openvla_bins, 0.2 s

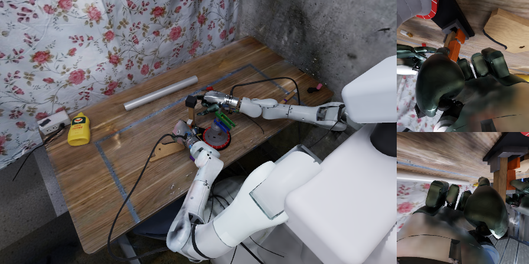R -12 -112 1210, -82 52 23, 54 84 2, 42, tips 40 -131 245, 41 -184 245, 37 -138 147, 59 -137 142, 72 -143 123. L -40 -33 1159, 25 -12 96, -93 -29 21, 18, tips -30 157 229, -30 186 228, -9 153 138, 12 156 132, 27 165 118. Camera 1002, 0 -59 -81

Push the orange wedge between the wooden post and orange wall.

128 128 128 128 128 128 118 128 128 128 128 128 128 128 128 128 128 128 128 128 128 128 128 130 131 128 128 128 0 128 128 128 128 128 128 128 128 128 128 128 128 128 128 128
